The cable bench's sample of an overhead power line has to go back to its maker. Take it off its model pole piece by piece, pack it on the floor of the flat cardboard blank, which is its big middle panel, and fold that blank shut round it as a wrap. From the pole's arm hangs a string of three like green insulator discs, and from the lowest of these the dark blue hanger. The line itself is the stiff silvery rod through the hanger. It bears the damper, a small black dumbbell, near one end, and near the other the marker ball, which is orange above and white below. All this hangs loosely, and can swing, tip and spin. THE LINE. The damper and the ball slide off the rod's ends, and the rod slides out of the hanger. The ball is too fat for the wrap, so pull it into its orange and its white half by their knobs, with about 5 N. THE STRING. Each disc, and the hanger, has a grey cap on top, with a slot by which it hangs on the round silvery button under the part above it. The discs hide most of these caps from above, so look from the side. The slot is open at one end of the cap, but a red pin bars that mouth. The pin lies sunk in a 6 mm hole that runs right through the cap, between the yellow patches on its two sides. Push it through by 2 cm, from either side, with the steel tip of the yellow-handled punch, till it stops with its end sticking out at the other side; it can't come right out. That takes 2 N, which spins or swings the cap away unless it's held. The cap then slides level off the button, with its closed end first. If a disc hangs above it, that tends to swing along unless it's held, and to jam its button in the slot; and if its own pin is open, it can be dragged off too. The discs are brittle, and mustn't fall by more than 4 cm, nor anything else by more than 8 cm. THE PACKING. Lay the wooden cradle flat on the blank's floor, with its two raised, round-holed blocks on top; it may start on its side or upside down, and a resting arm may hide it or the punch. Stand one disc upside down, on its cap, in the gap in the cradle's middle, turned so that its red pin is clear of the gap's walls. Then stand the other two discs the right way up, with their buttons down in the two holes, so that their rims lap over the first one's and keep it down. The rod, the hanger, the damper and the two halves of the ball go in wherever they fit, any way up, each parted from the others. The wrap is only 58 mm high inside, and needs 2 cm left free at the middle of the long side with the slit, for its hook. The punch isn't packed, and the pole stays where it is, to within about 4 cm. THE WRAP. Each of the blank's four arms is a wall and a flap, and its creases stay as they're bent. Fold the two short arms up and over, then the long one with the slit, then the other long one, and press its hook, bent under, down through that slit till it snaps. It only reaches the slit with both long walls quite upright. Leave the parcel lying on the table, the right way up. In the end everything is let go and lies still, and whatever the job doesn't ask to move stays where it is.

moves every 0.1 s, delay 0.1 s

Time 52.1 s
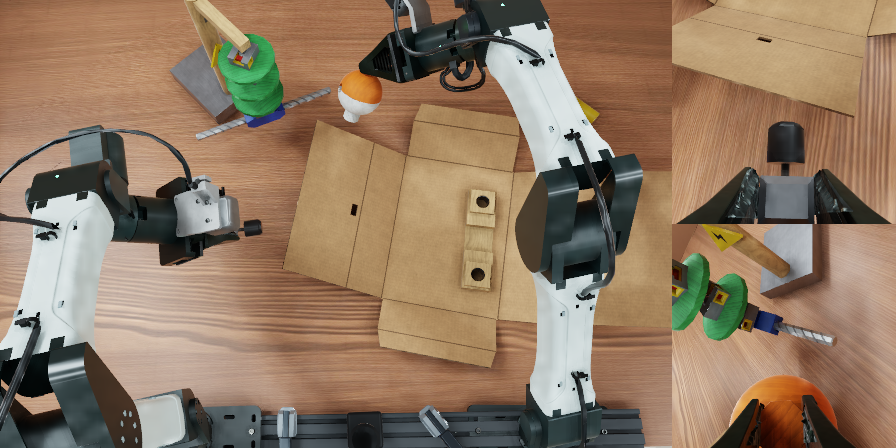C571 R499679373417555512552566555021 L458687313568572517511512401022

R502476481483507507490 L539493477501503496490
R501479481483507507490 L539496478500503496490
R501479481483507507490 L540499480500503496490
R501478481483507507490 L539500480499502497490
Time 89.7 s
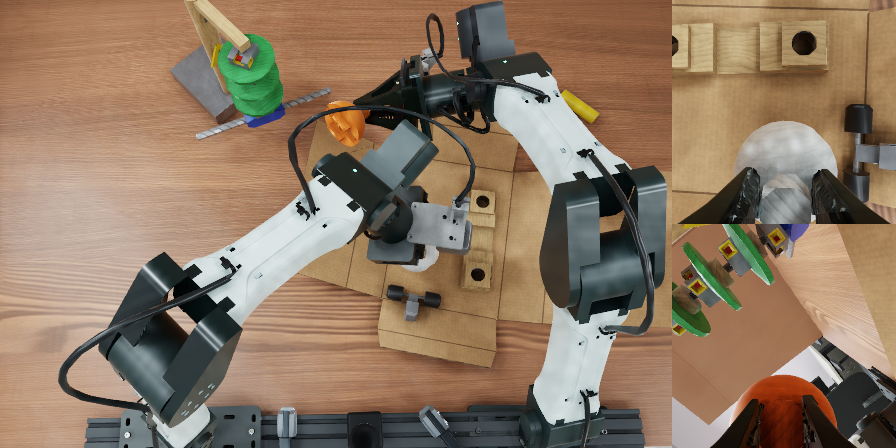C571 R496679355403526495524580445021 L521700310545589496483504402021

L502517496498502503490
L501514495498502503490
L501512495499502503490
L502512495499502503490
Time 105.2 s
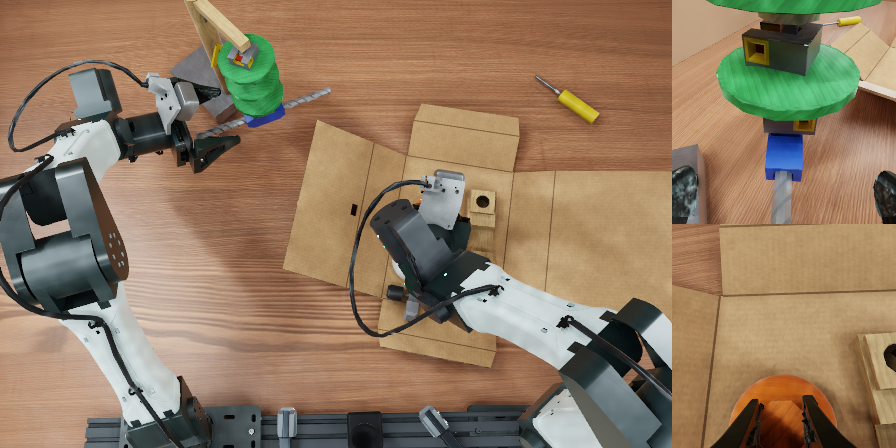C571 R527710332515565574598500480021 L449697364588528538539501408079

L501496499500501497500
L501496499501501497500
L501496499501501497500
L501496499500501497500
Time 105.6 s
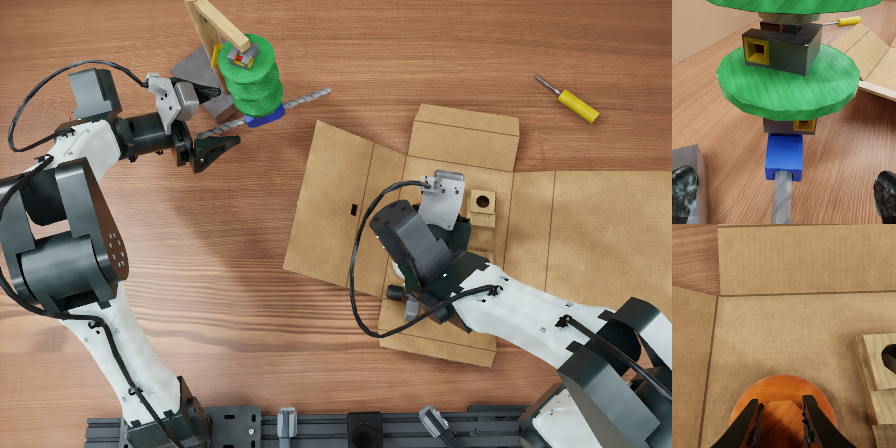C571 R527710332515565574598499480021 L449697364588528538539501408079

L501496499500501497500
L501496499501501497500
L501496499501501497500
R500500499500500500536 L501496499500501497500
R500500499500500500536 L501496499500501497500
R500500500500500500526 L501496499501501497500
L501496499501501497500
L501496499500501497500
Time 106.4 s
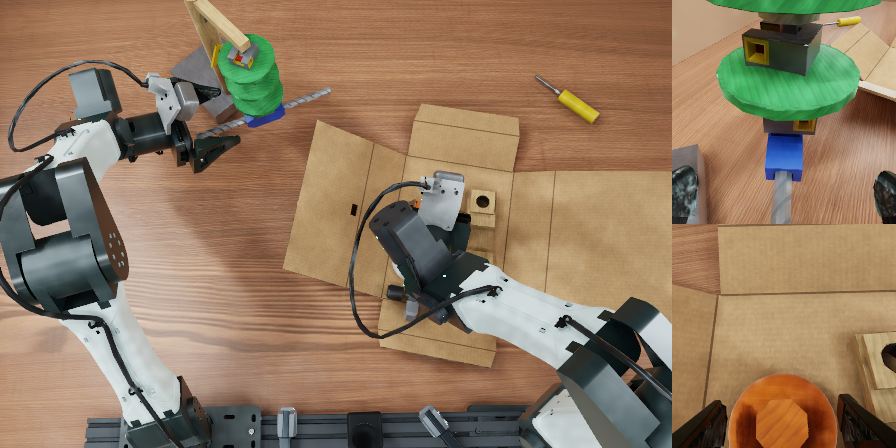C571 R527710332516565574598499480056 L449697364588528538539501408079

L501496499500501497500
L501496499501501497500
L501496499501501497500
L501496499500501497500
L501496499500501497500
R500487500 L501496499501501497500
R500474500 L501496499501501497500
R498460503 L501496499500501497500
R493446509506500505500 L501496499500501497500
R482454519504506512500 L501496499501501497500
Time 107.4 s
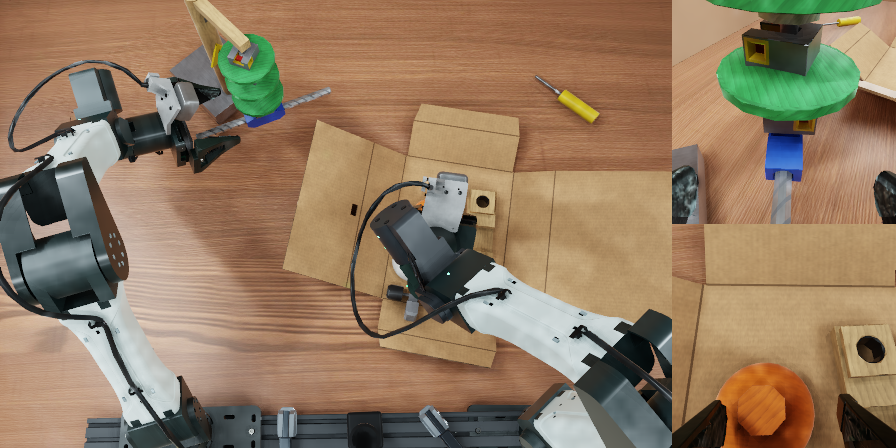C571 R529707330518568571598494481056 L449697364588528538539501408079

R474467527500510517500 L501496499501501497500
R467478533497515522500 L501496499500501497500
R466487532495517525500 L501496499500501497500
R466488533495518527495 L501496499501501497500
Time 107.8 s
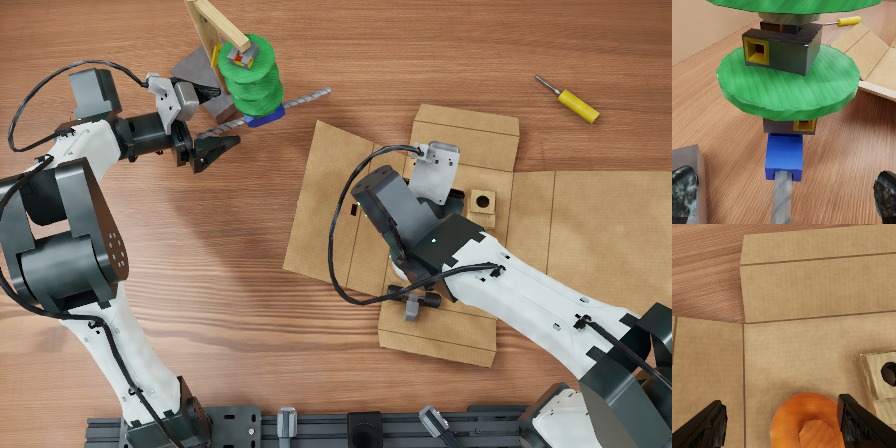C571 R522699336517571568596503473056 L449697364588528538539501408079

R468487534495520528495 L501496499501501497500
R468487534494520528495 L501496499500501497500
R467488533494520528500 L501496499500501497500
R467488533494520528500 L501496499501501497500
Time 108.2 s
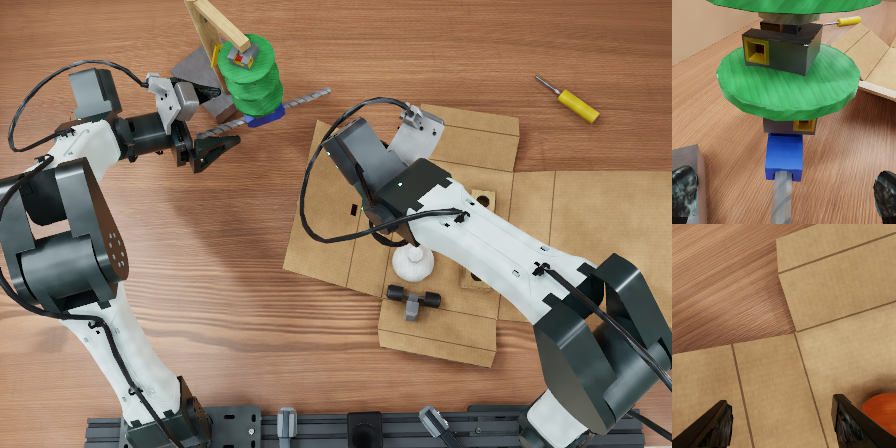C571 R512697346513579560588519456050 L449697364588528538539501408079

R468488532493520527500 L501496499501501497500
R468488532493520527495 L501496499500501497500
R468488533493520527495 L501496499500501497500
R468489532493520527500 L501496499501501497500
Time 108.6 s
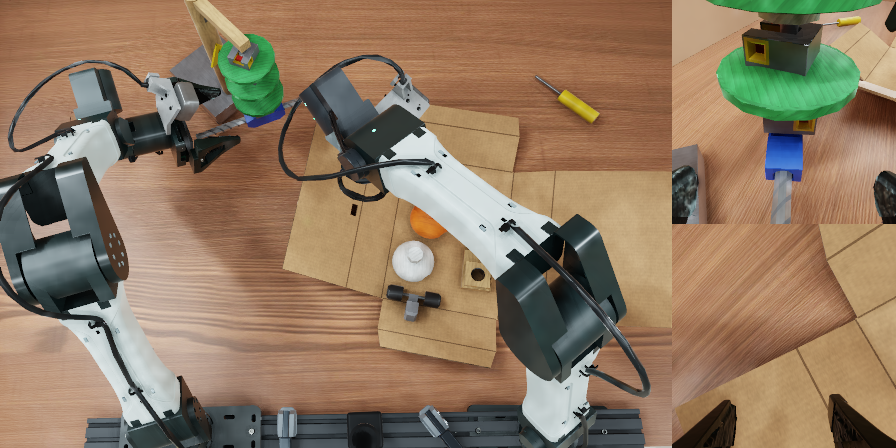C571 R503696355505585552573532440046 L449697364588528538539501408079

R468490532492520527500 L501496499501501497500
R478491522494515520500 L501496499500501497500
R480491520495514519500 L501496499500501497500
R482490519495513517500 L501496499501501497500
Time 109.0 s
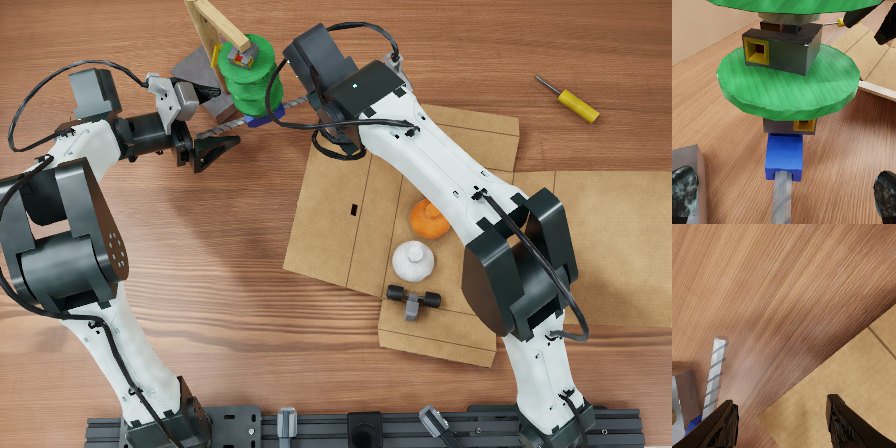C571 R494695364496589546555540427045 L449697364588528538539501408079

R482490521495513518500 L501496499501501497500
R489494515496510514500 L501496499500501497500
R492498512497508511495 L501496499500501497500
R494500511497506508495 L501496499501501497500
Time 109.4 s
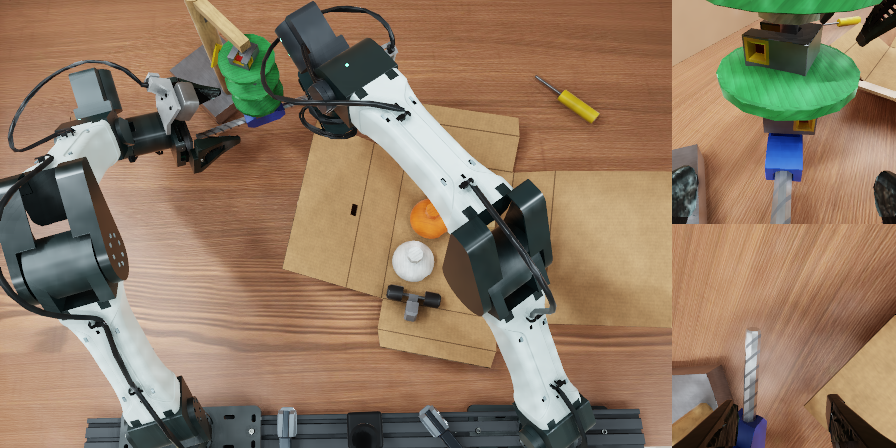C571 R489694368490590543544543421045 L449697364588528538539501408079

R494501512497505507500 L501496499501501497500
R496503512498505507500 L501496499500501497500
R497502511498505507500 L501496499500501497500
R498500511499505506500 L501496499501501497500
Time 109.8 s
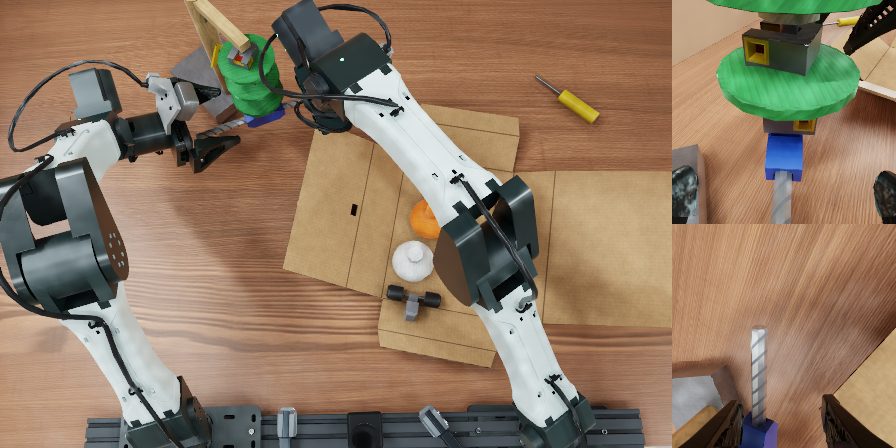C571 R487697370487590541539543418041 L449697364588528538539501408079

R497499512499504506500 L501496499501501497500
R498499510499504506500 L501496499500501497500
R500499507499504505500 L501496499500501497500
R501497506499503504500 L501496499501501497500
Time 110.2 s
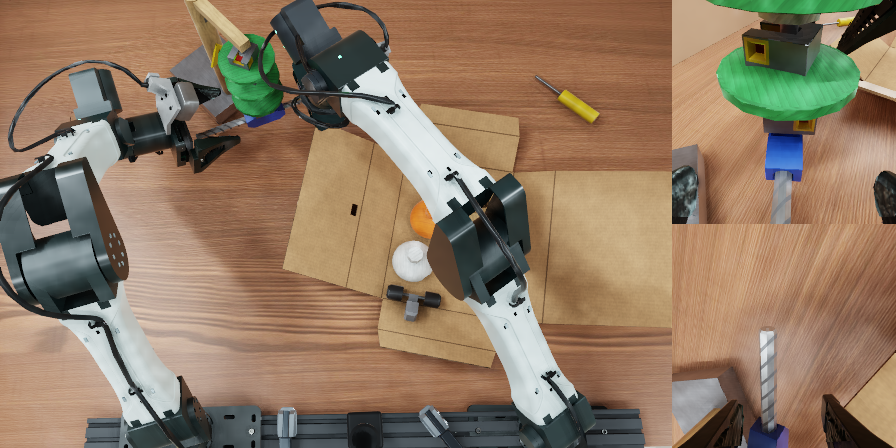C571 R485698372486590541536543417041 L449697364588528538539501408079

R501495506499503504500 L501496499501501497500
R502496505499502504500 L501496499500501497500
R502496504499502504500 L501496499500501497500
R503497504499502503500 L501496499501501497500
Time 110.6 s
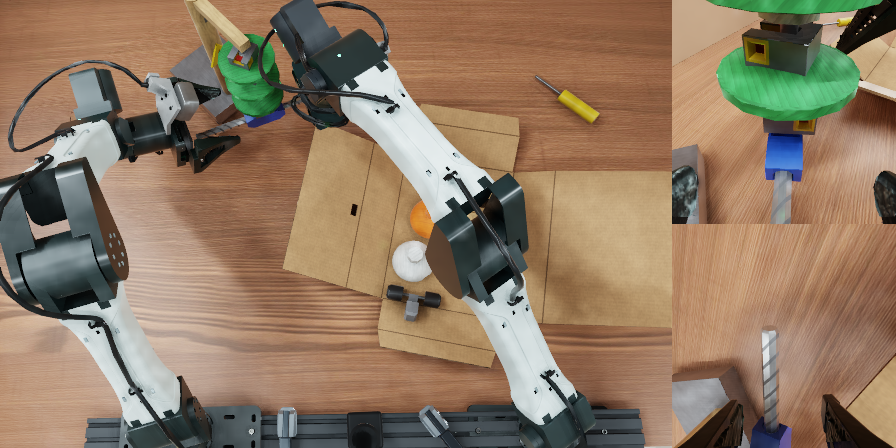C571 R485698373485590541536543417041 L449697364588528538539501408079

R503497504499503503500 L501496499501501497500
R503497504499503503500 L501496499500501497500
R503496504500502503500 L501496499500501497500
R503496504500502503500 L501496499501501497500
R503497504499502503500 L501496499501501497500
R504497503499502503500 L501496499500501497500
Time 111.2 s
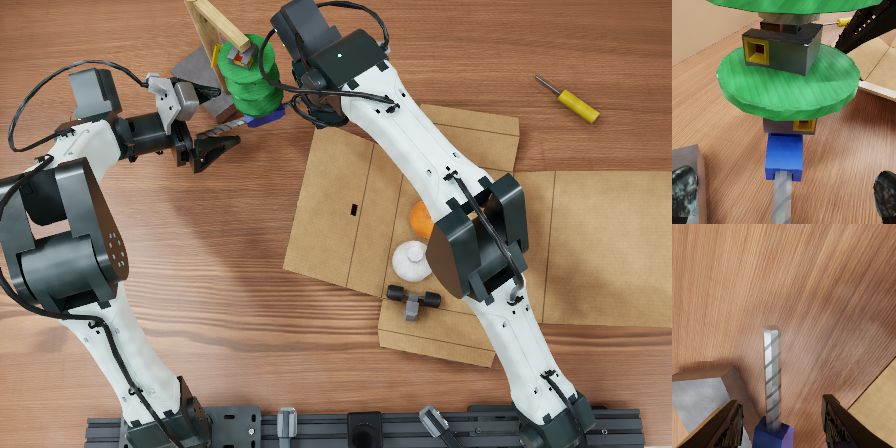C571 R485698373485590541535544417041 L449697364588528538539501408079

R503497503499502503500 L501496499500501497500
R503497503499502503500 L501496499501501497500
R503503507500502503500 L507500501501502497500
R502508510500502503500 L512503503500503497500
R502515511500502503500 L517506503499504496500
R503521511 L519508504498504496500
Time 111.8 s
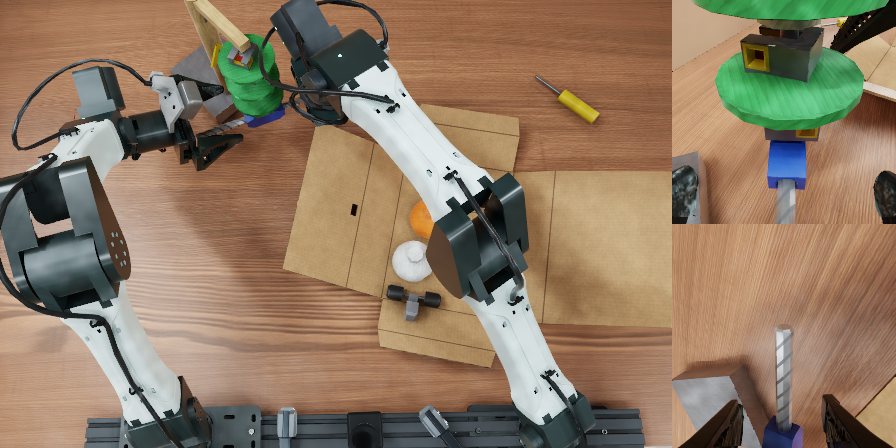C571 R484697375483588544534547418041 L451698365589527537538503408079

R503525509498501501500 L517503504498503496500
R503524508 L514499503498501496500
R504520507498501501500 L511498502497500497500
R504514505 L508501498495500497500
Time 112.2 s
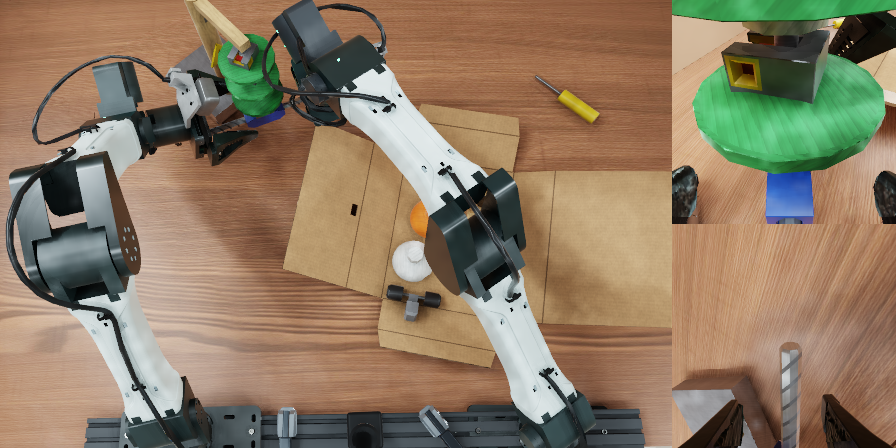C571 R483702378483587545533548419041 L457699367590526535535505407079

R505513504 L507501498495500497500
R504513505499500501500 L507500499497500498500
R504515506 L508500499497500498500
R505516505 L509501499497500498500
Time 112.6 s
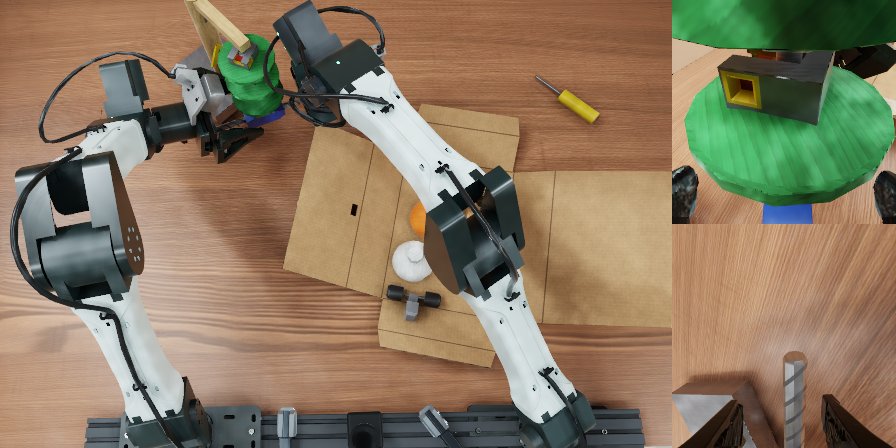C571 R483704379482587546532550419041 L459698368590525535535503406079

R505513505 L507501499497500498500
R505511504 L504501497497500499500
R504508504 L501501497
R504505504 L500501497
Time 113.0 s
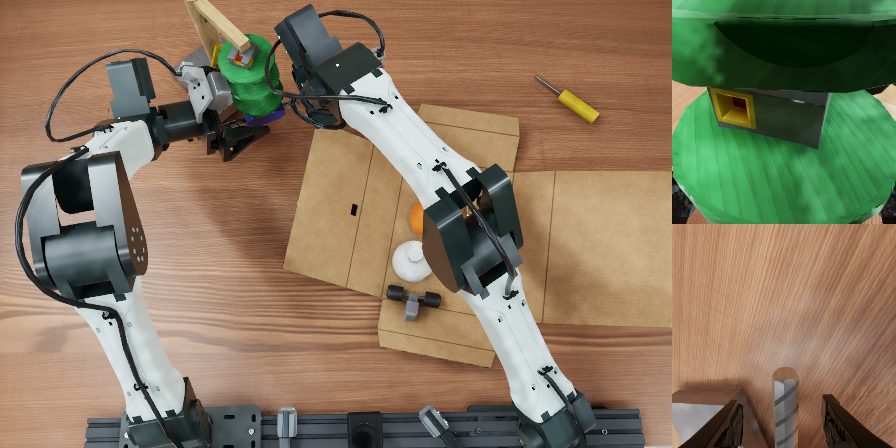C571 R483707379483587546533549419041 L461698369590525534535502406079

R504505504 L500501497
R504504504 L501500497
R504503504 L501500497
R504504504 L501500497
R503503504 L500500498
R503503504 L500500498
R504503504 L500500498
R503503504 L501500498
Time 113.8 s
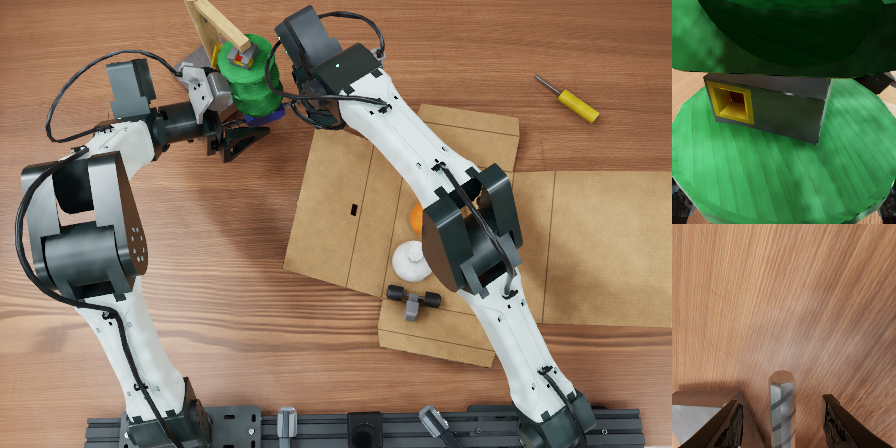C571 R483708379483587545533549419041 L461699368590526534535501406079

R503502504 L500500498
R503502504 L500499498
R504502504
R504502504
R506503505499501502500 L500499498
R507503506498501503500 L500499498
R508503505498501503500
R507503503498501502500
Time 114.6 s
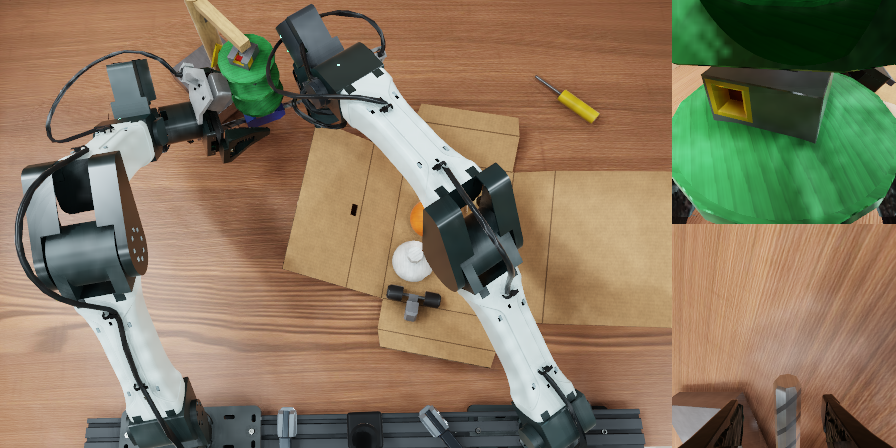C571 R483707380482587546532549419041 L461699368590526534535501406079

R505503502
R503502501
R501502500
R499501499499499501500 L501498500
L501498500
L500498500
R502501501 L500498500
R502502501 L500498500
L501497500
L501498500
L500498500
L500498500
L500498500
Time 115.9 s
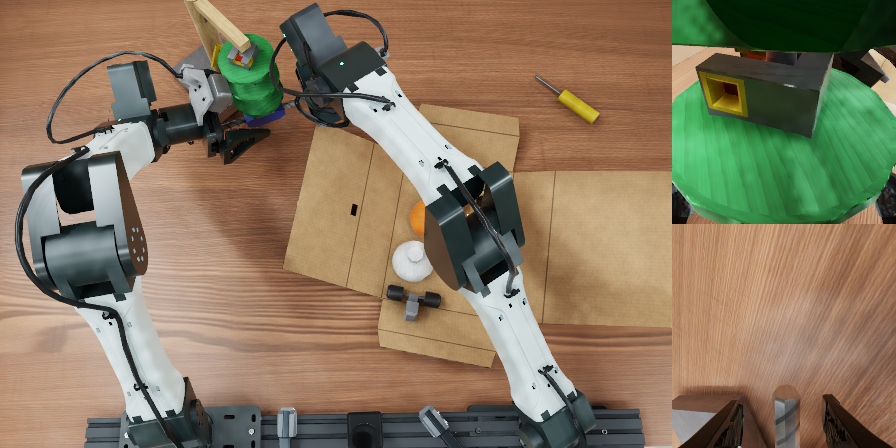C571 R484708380482587545532549419041 L461699368590526534535500406079

L500497500
L500497500
L501498500
L501498500
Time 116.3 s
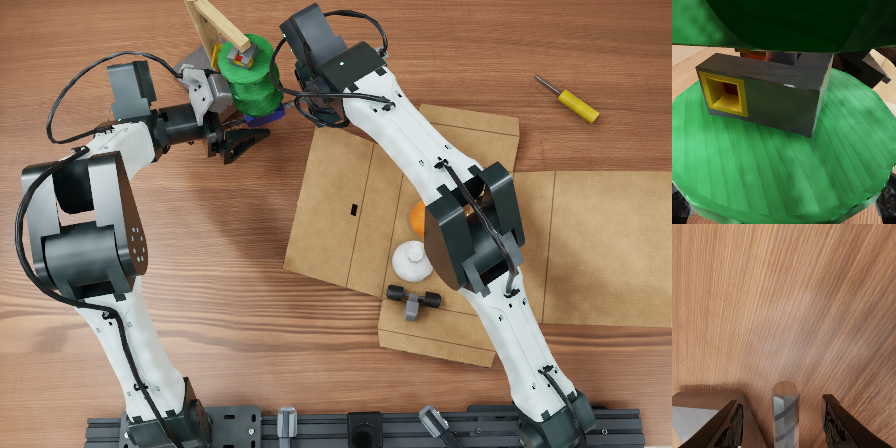C571 R483708380481587545532549419041 L461699368590526534535500406079

L500498500
L500497500500500499495
L500497500501500499495
L500497500501500499494
L501497501501500499494
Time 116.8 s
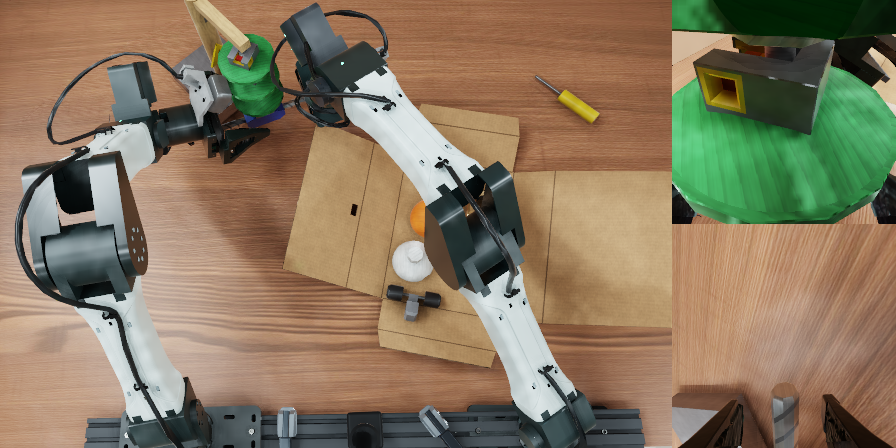C571 R484708380481587545532549419041 L461700368590526534535500406074

L501496501501500500494
L500496500500500500494
L500496500501500500494
L500496501501500500494
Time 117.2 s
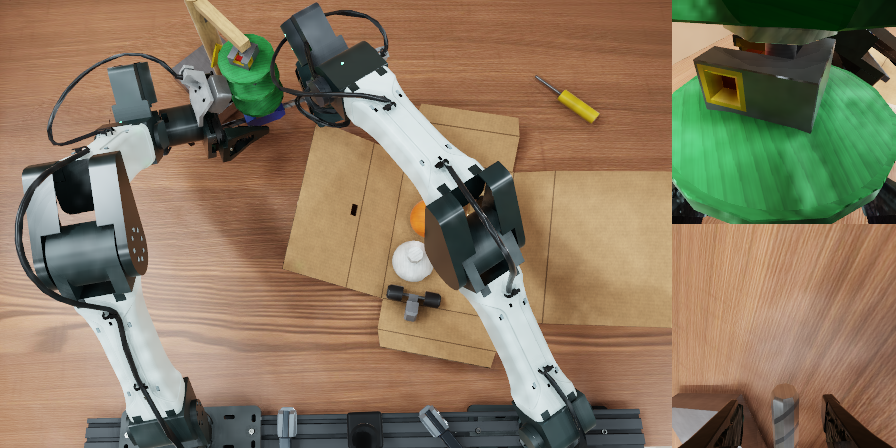C571 R484708380481587545532549419041 L461700368590526534536499407066

L500496501501500500494
L500496501502500500494
L500496501502500500494
L500496501501500500494
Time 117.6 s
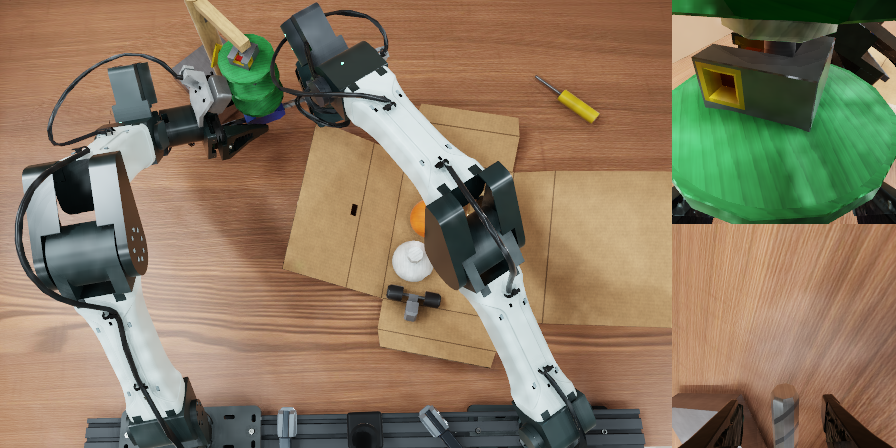C571 R484708380481587545532549419041 L461700367590526534536499407056

L500495501501500500494
L500495502502500500494
L500495502502500500494
L500495501501500500494
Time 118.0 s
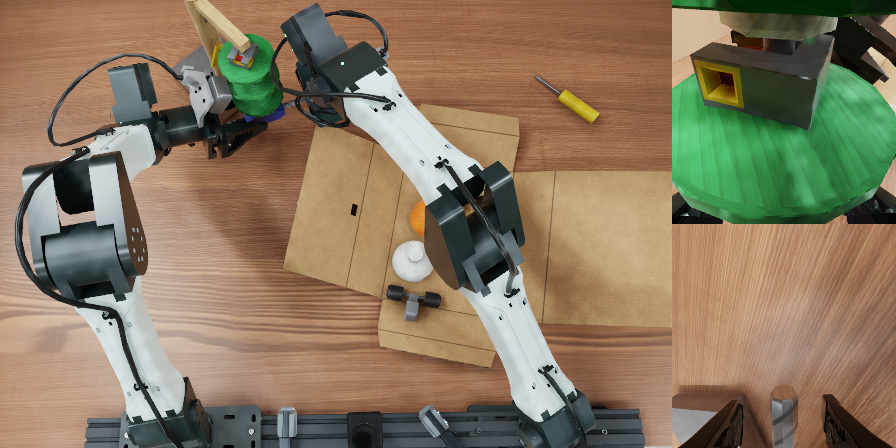C571 R484708380481587545532549419041 L461700367590526534536499407047

L500495501501500500494
L500495501502500500494
L500495501502500500494
L500495501501500500494
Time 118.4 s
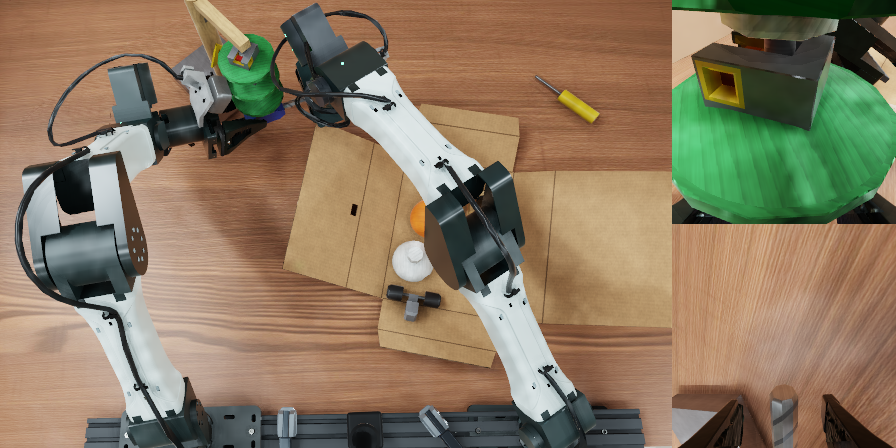C571 R484708380481587545532549419041 L461700367590526534536499407038

L500495501501501500494
L500495502502501500494
L500494503503501500494
L500494504504500501495
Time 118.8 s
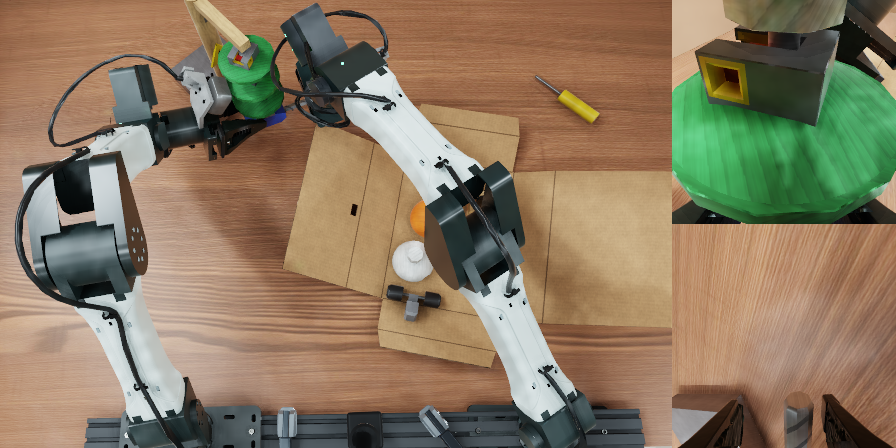C571 R484708380481587545532549419041 L461700367591525533535497407033

L500494504504500501495
R500499500500501500495 L499494504504500501507
R500499500500500500495 L499495503503500501500
R500499500500500500494 L500494503503500501500
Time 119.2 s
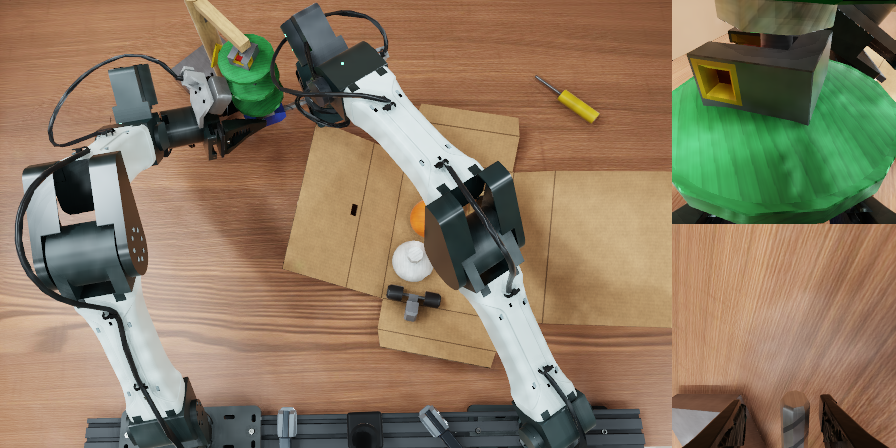C571 R484708380481587545532548419037 L461700367591525534536497407033

R500499500500500500494 L500494503503500501500
R500499500500500500494 L500494503503500501500
R500499500500500500494 L500494503503500501500
R500499500500501500494 L500494503503500501500
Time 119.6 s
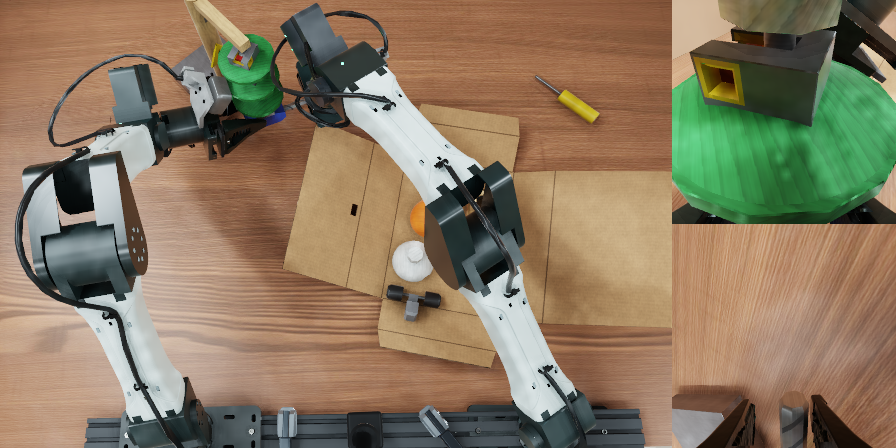C571 R484709380481587545532548419029 L461700367591526534536497407033

R500498500500500500494 L500494503503500501500
R500498500501500500494 L500494503503500500500
R500498500501500500494 L500494503
R500498500500500500494 L500495501
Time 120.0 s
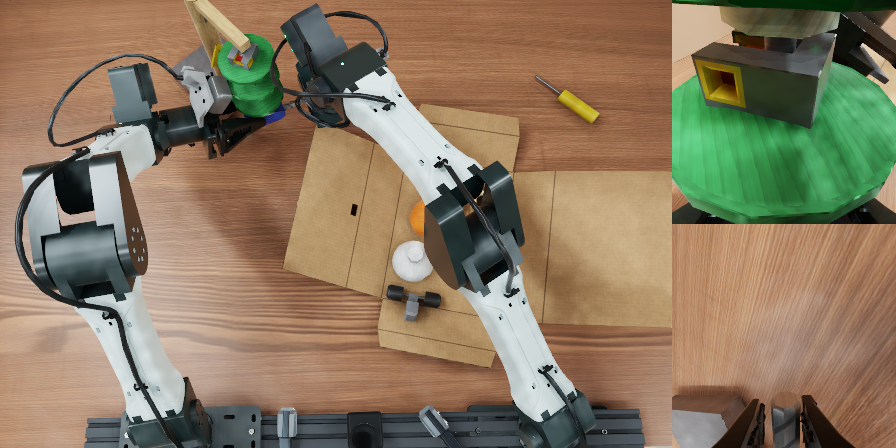C571 R484709380481588544532548418020 L461700368590526535536499407033

R500495500501501500494 L500496500
R500495501501501500494 L501496500
R500495500501500500495 L500495500
R499495500501500500495 L500495500
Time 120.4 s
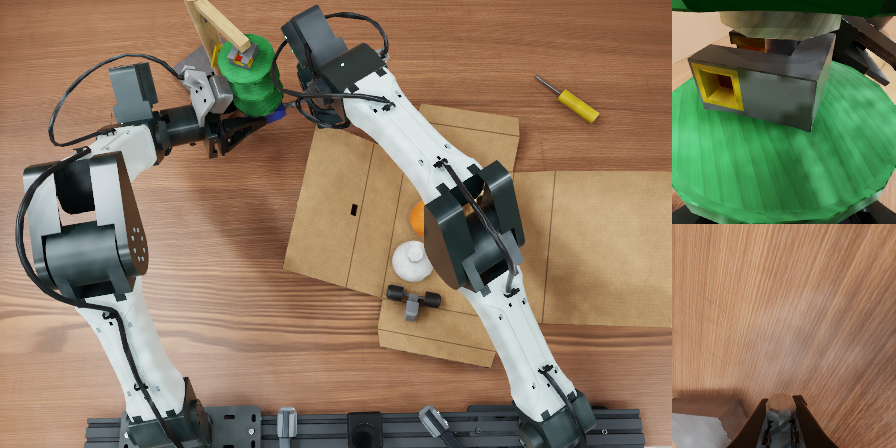C571 R484709380482588545532548418012 L461700368590526535536500407033

R499495500500500500495 L500495500
R499495499500500500495 L500495500
R499495500501500501507 L500495500
R498495500 L500495500
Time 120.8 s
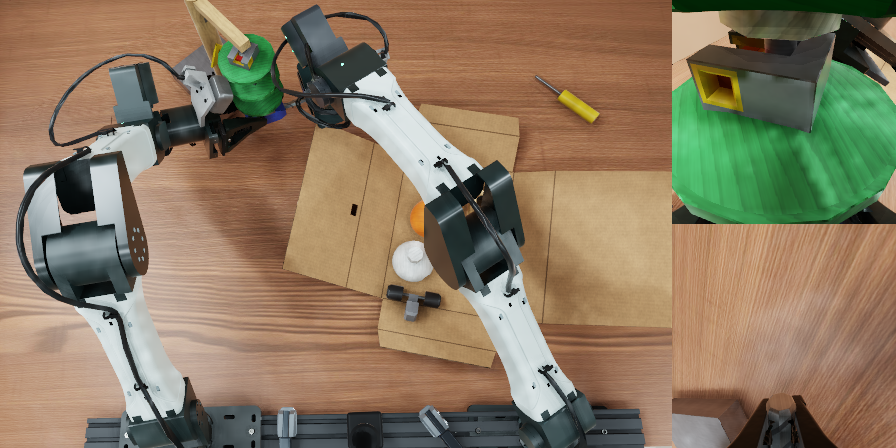C571 R484709380482588545532548418011 L461700368590526535536500407033

R499496499 L500495500
R499495499 L500495500
R499495499 L500495500
R499495499 L501495499
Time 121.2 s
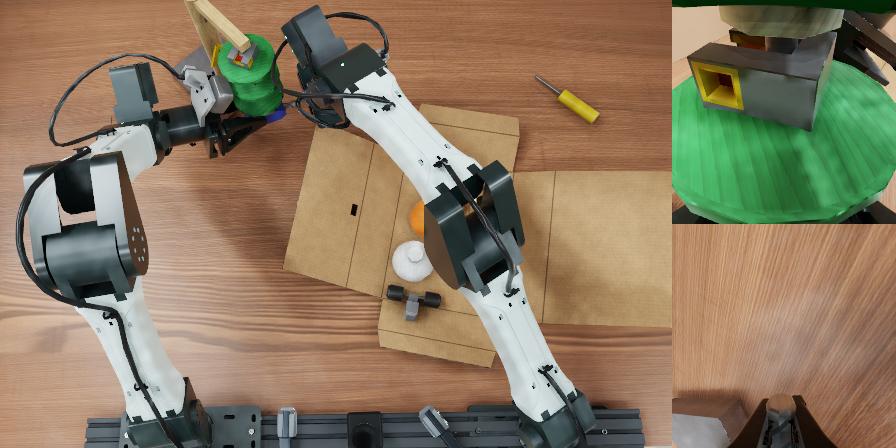C571 R484710381482588545532548418011 L461700368590526535536499407033

R499495499 L501495499
R499495499 L501495499
R499495499 L501495499
R499495499 L501495499
R499495499 L501495499
R499495499 L501495499
R499495499 L501495499
R505495501500500500490 L501497499501501499490
R510495503 L501498499
R516495506 L501498499
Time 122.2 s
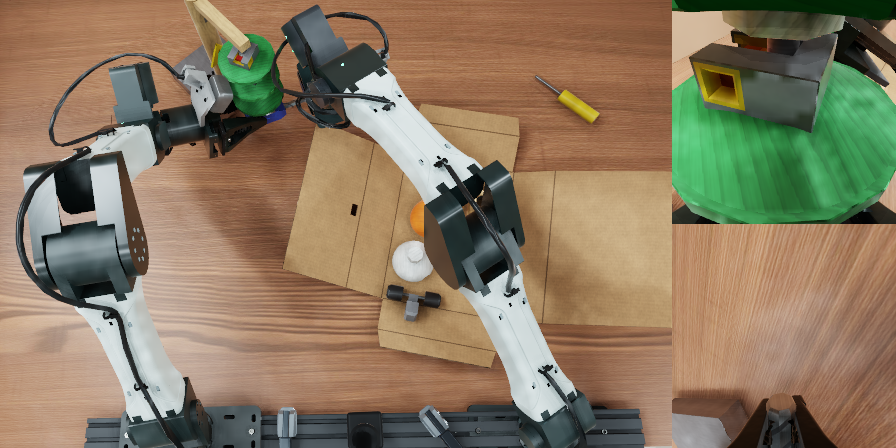C571 R484710381482588545532548418011 L461700368590526535536499407033

R522495508 L500498499
R532495511 L500497498
R541495515 L499497498
R550495518 L497498498
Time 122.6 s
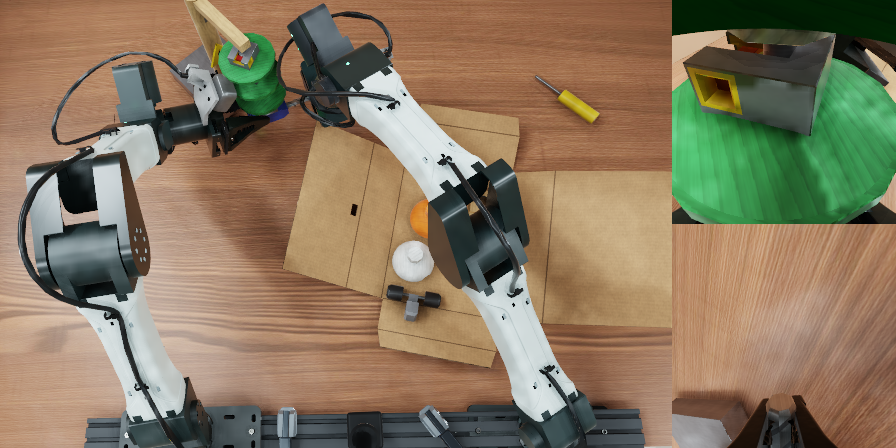C571 R485710381479587544531549419011 L463700368590527535536500407033

R557495522501501497490 L495498498
R565496525502503495490 L493499498
R571496528503505493490 L491499498
R569497528504507491490 L490499498
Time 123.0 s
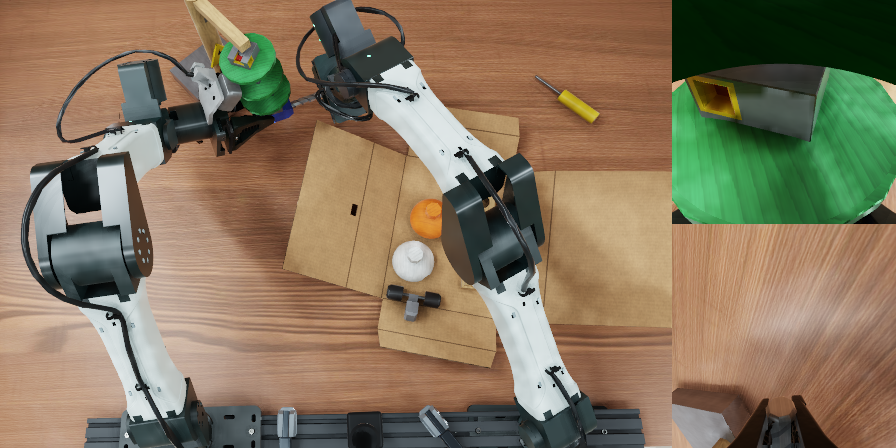C571 R487709382472587540533548419011 L464700368590527534535499406033

R566497527505508489490 L489499498
R567497527505509489490 L490499498
R551494520504505491490 L495499497
R534492512504503492490 L497499497
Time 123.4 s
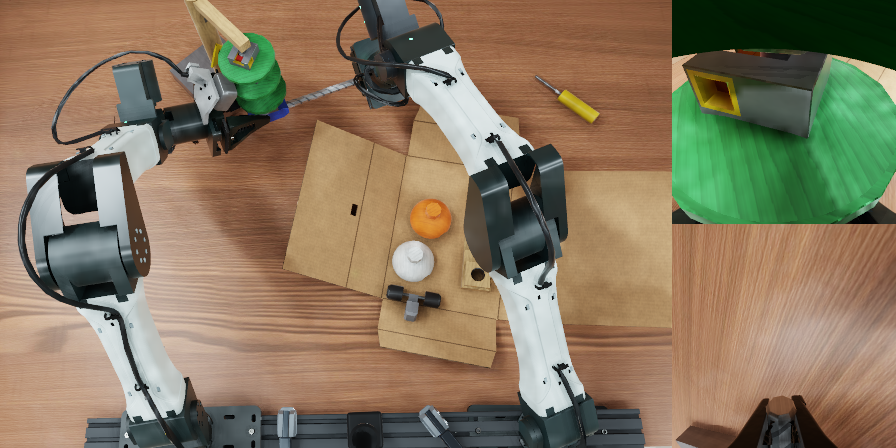C571 R503710388474587541531548418011 L463700368590527535537500407033

R539492514504503492490 L497499497
R545492517504504492490 L496499498
R550492518504504492490 L496499498
R548492518504504492490 L494499498
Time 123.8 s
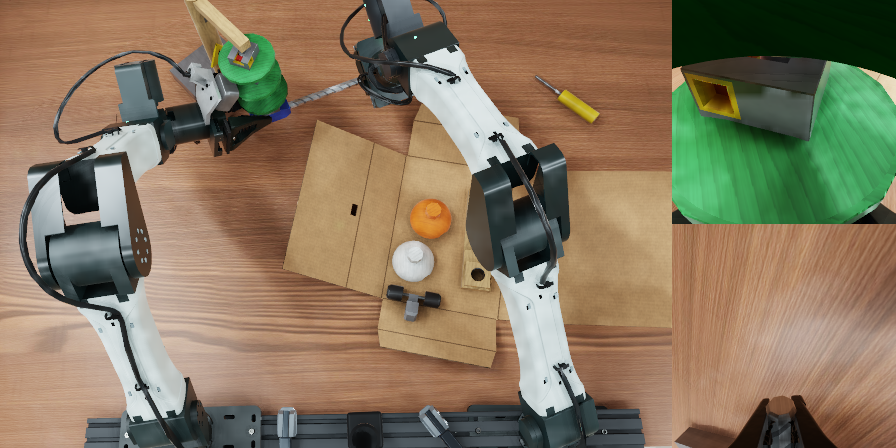C571 R504710388474587541532548418011 L463700368590527535536500407033

R550491520504504492490 L492498498
R553491521505505492490 L492498498
R555491523505506491490 L491499498
R556492524506506491490 L490499499
